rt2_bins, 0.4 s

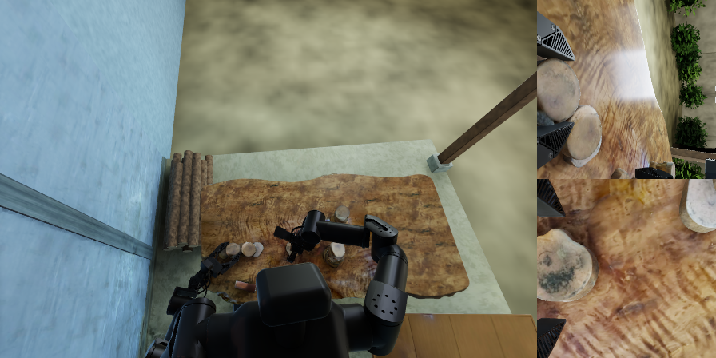R 303 -100 14, 5 8 -100, 88 -47 0, 103. L 318 198 42, 67 -66 -35, -71 -71 0, 70. Camera 68 45 1310, 44 -3 -90, -6 -100 0

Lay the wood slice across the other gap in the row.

0 128 128 124 128 127 128 99 128 128 127 126 128 128 43
